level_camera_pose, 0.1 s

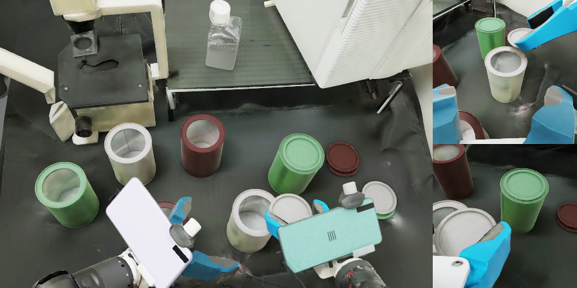R 199 737 253, -23 62 75, 96 1 29, 82. L 30 722 197, 68 56 47, 58 0 -82, 94. Camera 923, 6 88 48, 100 -7 0
R550684313477562575596501529082 L508680299568556547558500418094

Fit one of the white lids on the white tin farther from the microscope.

R546684312471561574593501536076 L507680299
